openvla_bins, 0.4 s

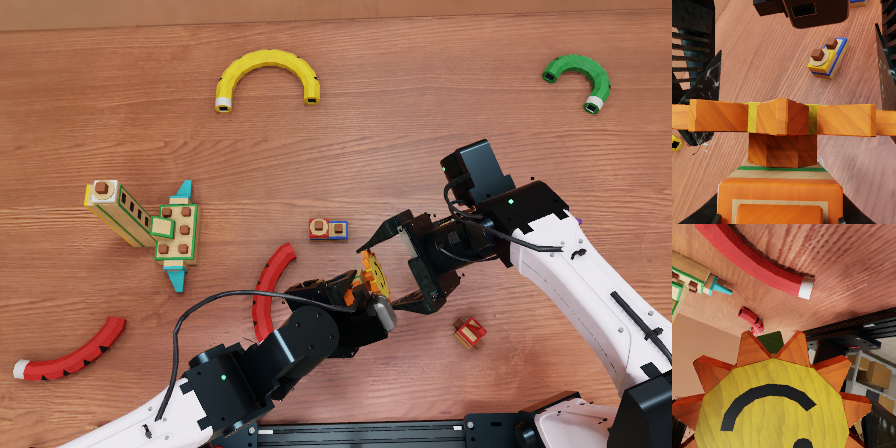R 57 69 752, -77 38 51, 43 90 -2, 81. L 24 83 762, 54 -47 70, 44 87 24, 31. Camera 908, -1 -34 -94

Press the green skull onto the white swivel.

127 126 128 127 128 122 110 127 129 129 128 127 133 0
